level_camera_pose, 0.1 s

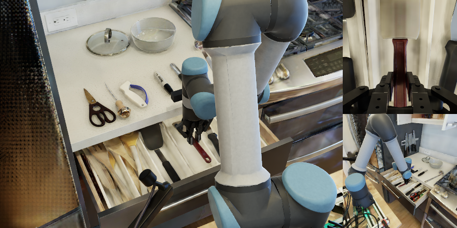R 73 1048 988, 2 100 -5, 91 0 41, 18. Camera 982, 0 69 73, 100 0 0
R518762497502600495591500541018

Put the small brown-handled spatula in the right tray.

R518766497501600498591500541000
